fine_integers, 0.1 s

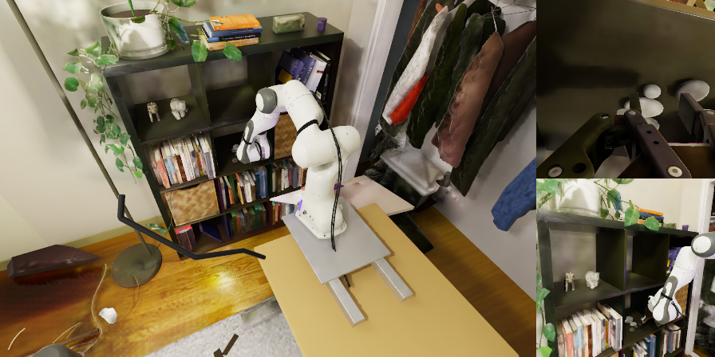R 677 80 61, 52 9 -85, -18 98 -1, 40. Camera -646 505 1211, 65 -29 -70, -40 -92 0
67734,7951,6140,-2397,25701,589,4028

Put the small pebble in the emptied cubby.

68670,8572,6248,-2389,25678,764,3976
